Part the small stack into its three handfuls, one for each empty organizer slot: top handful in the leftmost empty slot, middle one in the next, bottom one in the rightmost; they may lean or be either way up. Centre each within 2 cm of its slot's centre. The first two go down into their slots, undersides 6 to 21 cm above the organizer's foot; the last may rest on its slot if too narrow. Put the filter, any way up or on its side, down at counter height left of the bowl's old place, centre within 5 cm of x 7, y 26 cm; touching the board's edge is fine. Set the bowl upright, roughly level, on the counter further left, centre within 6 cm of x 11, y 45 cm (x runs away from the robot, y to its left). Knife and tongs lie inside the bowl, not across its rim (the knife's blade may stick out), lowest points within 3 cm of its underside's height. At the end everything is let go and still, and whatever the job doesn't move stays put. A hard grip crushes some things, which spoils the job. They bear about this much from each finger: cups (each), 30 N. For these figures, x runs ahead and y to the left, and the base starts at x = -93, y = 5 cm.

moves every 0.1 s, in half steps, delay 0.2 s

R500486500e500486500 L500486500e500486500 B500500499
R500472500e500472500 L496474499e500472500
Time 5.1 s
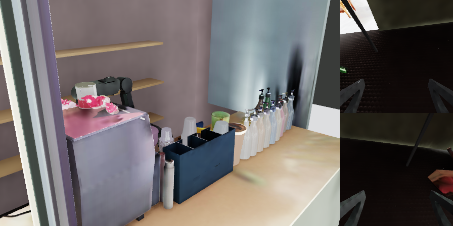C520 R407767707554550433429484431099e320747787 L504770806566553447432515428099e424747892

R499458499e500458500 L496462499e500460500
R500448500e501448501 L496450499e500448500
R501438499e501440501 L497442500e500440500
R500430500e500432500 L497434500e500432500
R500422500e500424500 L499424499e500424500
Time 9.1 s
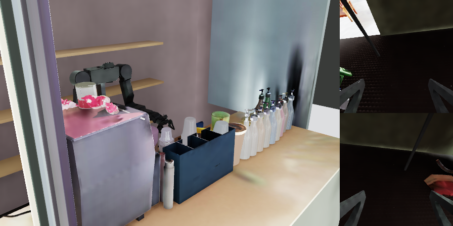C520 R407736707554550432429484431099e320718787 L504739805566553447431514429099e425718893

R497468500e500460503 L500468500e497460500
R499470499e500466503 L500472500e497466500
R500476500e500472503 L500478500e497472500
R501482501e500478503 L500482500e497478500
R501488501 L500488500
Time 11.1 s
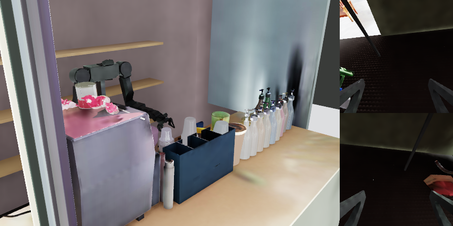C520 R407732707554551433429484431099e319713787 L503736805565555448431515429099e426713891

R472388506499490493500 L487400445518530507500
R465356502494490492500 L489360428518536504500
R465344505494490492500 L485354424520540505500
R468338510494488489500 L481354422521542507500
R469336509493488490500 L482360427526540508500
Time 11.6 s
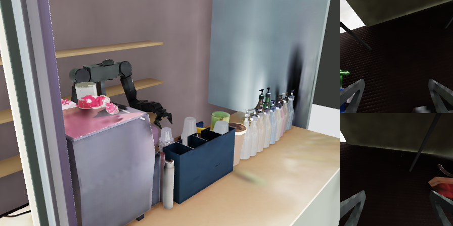C520 R403713712561553441435490424099e314711784 L496721797544573447415516450099e438708887

R469330506493488490500 L482362427524540507500
R470328507493486490500 L481372428526540508500e719290480
R468332507491488489500 L498390448538540504500e716232485
R468334507493490490500 L507396459545538505500e658218456
R468338510493490490500e482422390 L508400452538530501500
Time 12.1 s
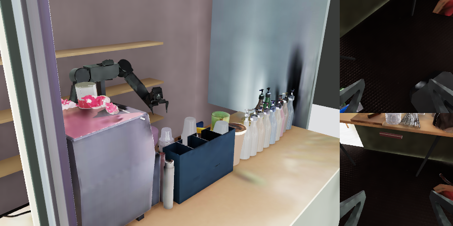C520 R396678718571551452446497416099e310705771 L484688777511586450401507490099e470683871

R469334509491488489500e472404383 L516410455528522497500
R466362509491490497500 L504458473523514508500e512378453
R480376512493490493500 L517476480517504500500e502410463
R486416511496492496500e457412438 L517482491507500501500
R483442500493498501500e451420455 L520492497
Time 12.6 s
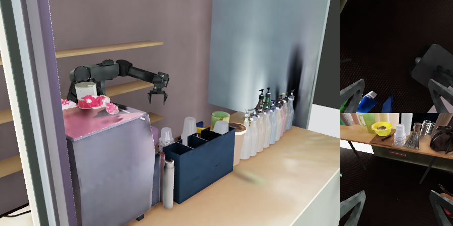C520 R388640722581544462456503410099e306687748 L479667767495596473402500520099e490635859

R494474503 L514500500e501472501
R500486503 L511500500e501472501
R501494501 L521494504503494494500
R501494501 L520492503499494499500
R501494501 L510496501
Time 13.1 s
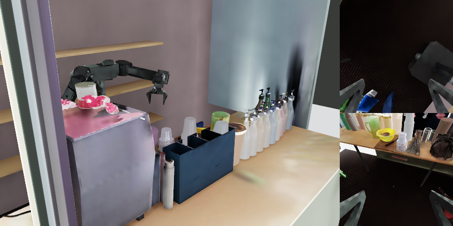C520 R386634722581544461456501410099e301677741 L479667766495596474402500520099e490629857

R501494501 L506496500
R500494500 L500496500
R500494500
hold
hold
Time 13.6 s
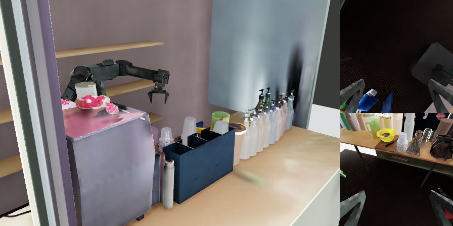C520 R386634722581544461457500410099e301676741 L482666766496596473402501518099e490629857

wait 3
B505499500
B510498500
B515497500
B518496500
B520495500
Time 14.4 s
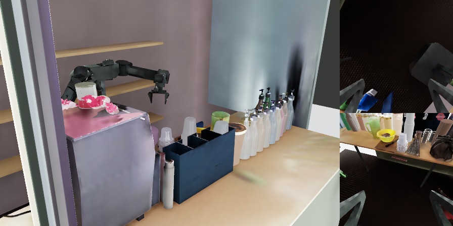C520 R387633722581544461457500410099e301676740 L482666766495596473402500518099e491629857

B520495500
B520495500
B520495500
B520495500
B520495500
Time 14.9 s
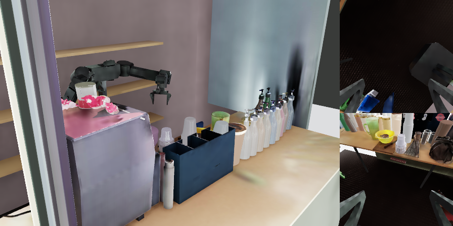C520 R390633716581544461457500410099e305676735 L486666760496596473402500518099e495628852

B520495500
B519495500
B519495500
B519495500
B520495500
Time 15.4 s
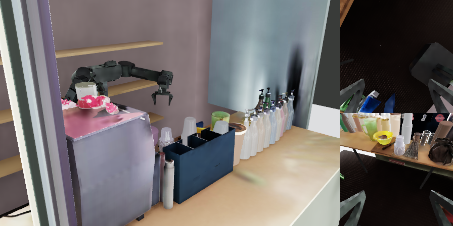C520 R394633712581544461457500410099e308676730 L489666755496596473402500518099e498628847

B520495500
B520495500
B520495500
B520495500
B520495500
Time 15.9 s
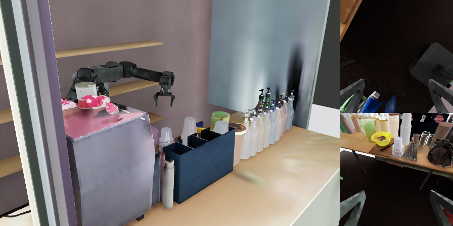C520 R397633706581544461457500410099e312676725 L493666750496596473402500518099e501628842

B520495500
B520495500
B520495500
B519495500
B519495500
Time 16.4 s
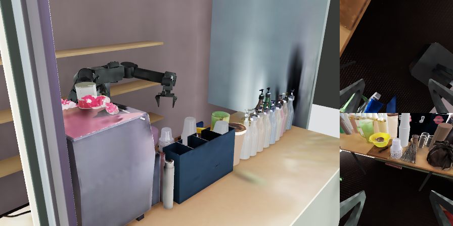C520 R400633701581544461457500410099e315676719 L496666745496596473402500518099e505628836

B519495500
B520495500
B520495500
B520495500
B520495500
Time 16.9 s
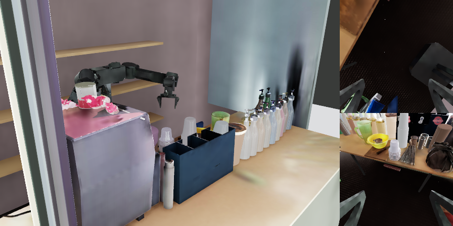C520 R404633696581544461457500410099e318676714 L500666740496596473402500518099e508628831

B520495500
B520495500
B520495500
B520495500
B519495500
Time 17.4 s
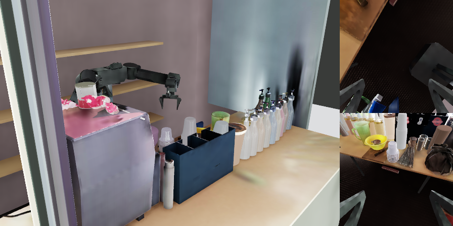C520 R408633690581544461457500410099e322676708 L503666734496596473402500518099e512628825

B519495500
B519495500
B520495500
B520495500
B520495500
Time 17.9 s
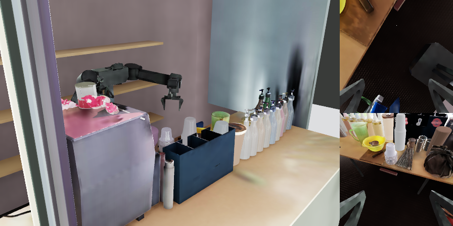C520 R411633685581544461457500410099e325676703 L506666729496596473402500518099e515628820

B520495500
B520495500
B520495500
B520494500
B520494500
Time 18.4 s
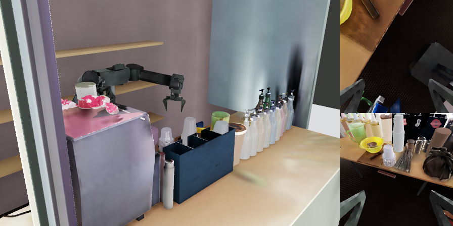C520 R414633680581544461457500410099e329676698 L510666724496596473402500518099e518628815

B519495500
B519495500
B519495499
B520495500
B520495500
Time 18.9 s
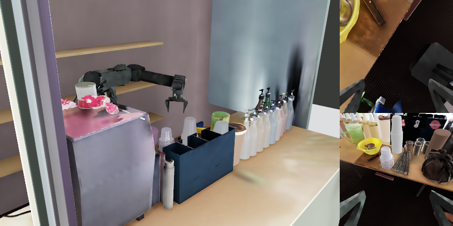C520 R418633675581544461457500410099e332676693 L513666718496596473402500518099e522628810

B520495500
B520495500
B520495500
B520495500
B520495500
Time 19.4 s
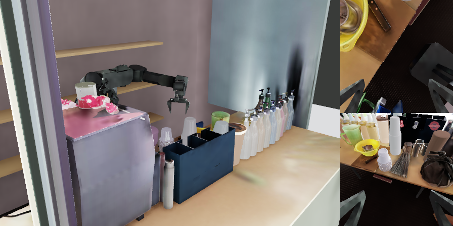C520 R421633669581544461457500410099e336676688 L517666713496596473402500518099e525628805

B520495500
B519495500
B519495500
B519495500
B520495500
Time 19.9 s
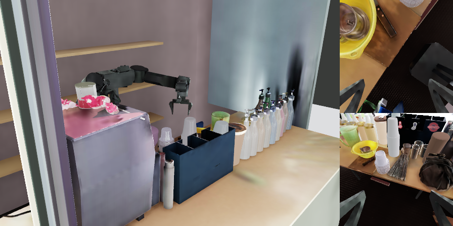C520 R425633664581544461457500410099e339676682 L520666708496596473402500518099e529628799

B520495500
B520495500
B520495500
B520495500
B520495500
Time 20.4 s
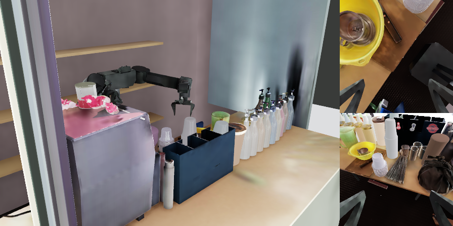C520 R428633659581544461457500410099e343676677 L524666703496596473402500518099e532628794

B520495500
B520495500
B520495500
B520495500
B519495500
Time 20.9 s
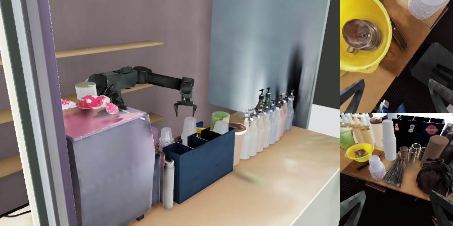C520 R432633653581544461457500410099e346676671 L528666697496596473402500518099e536628788

B519495500
B519495500
B520495500
B520495500
B520495500
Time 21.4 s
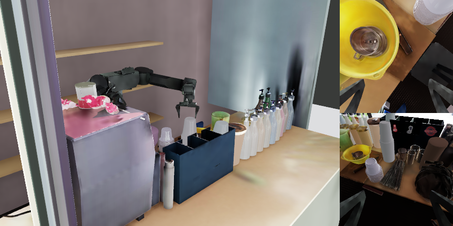C520 R435633648581544461457500410099e350676666 L531666692496596473402500518099e539628783

B520495500
B520495500
B520495500
B520495500
B520495500
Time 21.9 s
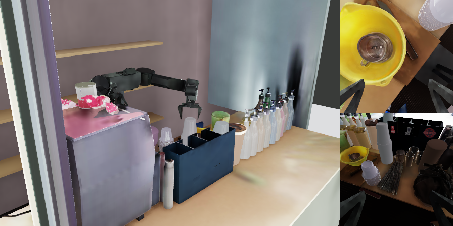C520 R438633643581544461457500410099e353676661 L534666687496596473402500518099e543628778

B520495500
B519495500
B519495500
B514496500
B510497500
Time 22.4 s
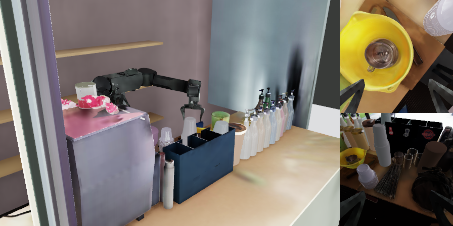C520 R442633637581544461457500410099e357676656 L538666681496596473402500518099e546628773

B506497500
hold
hold
hold
hold
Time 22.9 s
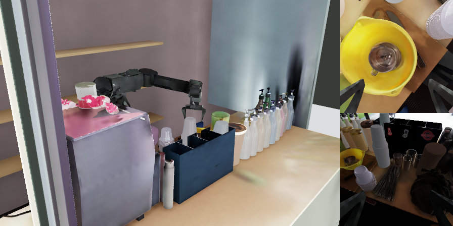C520 R443633635581544461457500410099e358676653 L539666679496596473402500518099e547628770

L507514496
L515530493
L532562487e496494484
L546588484507496501500e493498476
L547588492511494500500
L538564484503492500500
L522566488503494500500
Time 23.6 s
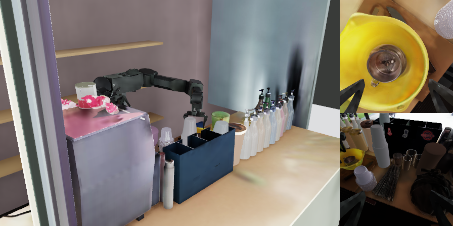C520 R443633635581544461457500410099e358676653 L544678675495596473402501521099e547629767

L514574491506494503500e491514475
L507564493506496503500e491508477
L510548496506496500500
L510526496
L510518501
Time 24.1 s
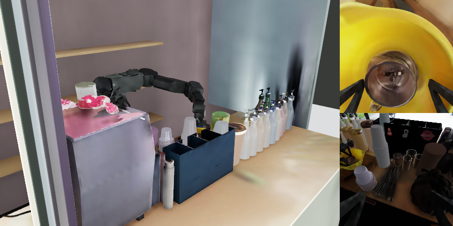C520 R443633635581544461457500410099e358676653 L545689672495596473402500520099e545631763

L507518504
L507516504
L507518504
L507516504
L506512503
L503504500
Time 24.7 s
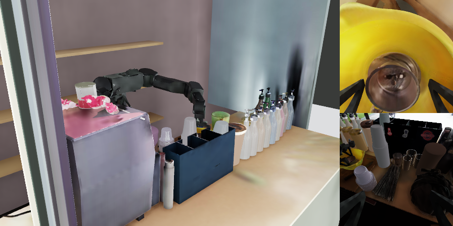C520 R443633635581544461457500410099e358676653 L546691672495596474402500519099e545631762

hold
hold
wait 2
L501500501500500500495
L500500500500500500495
L501500501500500500490
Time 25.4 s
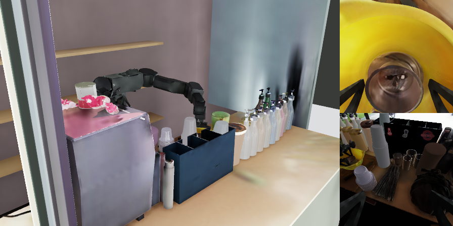C520 R443633635581544461457500410099e358676653 L547691672495597474402500518097e545632761

L500500500500500500490
L500500500500500500490
L500498500500500500490
L500498500500500500490
L500498500500500500490
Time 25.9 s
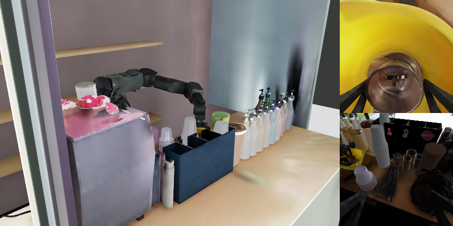C520 R443633635581544461457500410099e358676653 L547692672495597474402500518080e545632761

L500498500500500500490
L500498500500500500495
L500498500500500500495
L499480501500500500495
L497462503500500500505
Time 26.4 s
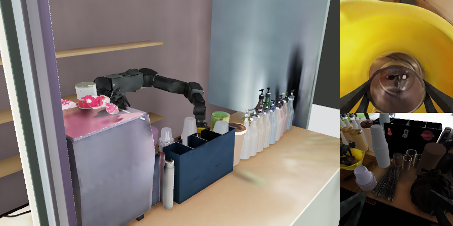C520 R443633635581544461457500410099e358676653 L547692672495597474402500518073e545632762

L493426507
L490394507
L490380533491510497500
L488390561490518499500e521428576
L491428603494524500500e523440609
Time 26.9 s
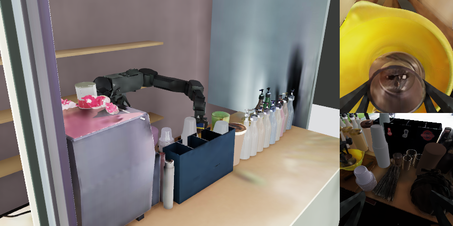C520 R443633635581544461457500410099e358676653 L546682675495597478402499518073e546628765

L502454627498528493500
L511502630499532499500
L519534624497536500500
L531558603500530500500e503506575
L534570591504526501500e499510555
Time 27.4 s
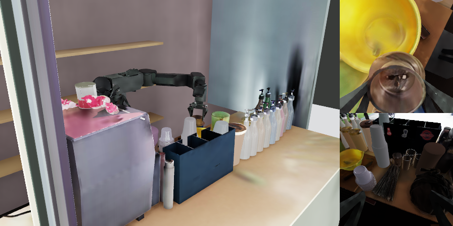C520 R443633635581544461457500410099e358676653 L547672700490596475409501541073e550619788

L531558560503518500500
L529548539501508501500
L522536527
L516528515
L511528511
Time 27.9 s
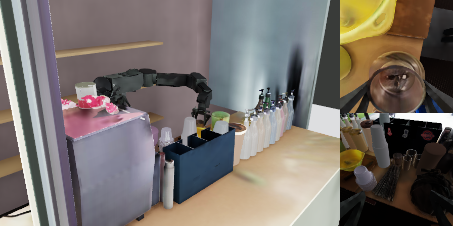C520 R443633635581544461457500410099e358676653 L553687717485597480419500559073e550623798

L510528510
L510526507
L507522504
L504510501
L503508506
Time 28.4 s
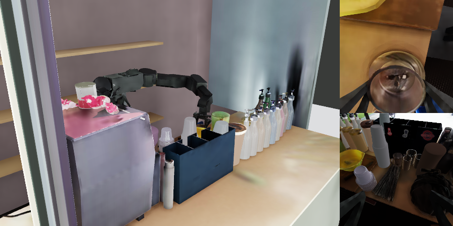C520 R443633635581544461457500410099e358676653 L554695718486597479419501559073e550627799

L503506506
L503508506
L503506506
L503506506
L501506507
L501506504
L501506504
L500506506
L500506506
L500506506
L500506506
L500506506500500500516
L500506506500500500516
L500500503501500501511
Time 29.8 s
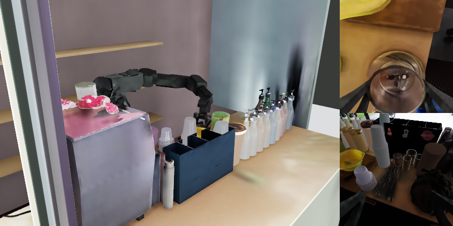C520 R443633635581544461457500410099e358676653 L554696718486597478419501559075e550628799

L506486497
L504486496
L503486494
L504472499
L503458503
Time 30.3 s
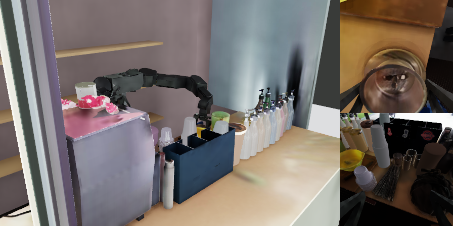C520 R443633635581544461457500410099e358676653 L555697719486597479419500558087e550628799

L504432504
L500414503
L466424466489494489500
L436444431483484480500
L392464416483490480500
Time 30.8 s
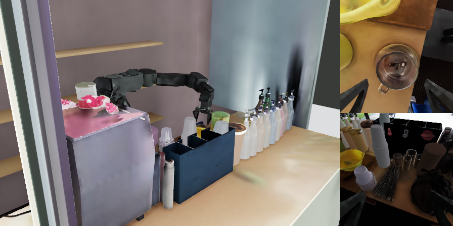C520 R443633635581544461457500410099e358676653 L557684719488597478415502553088e550623801

L380470402481492479500
L370474395480494480500
L370480398480492480500e500532402
L383488416484496485500e496530404
L393492429487498490500
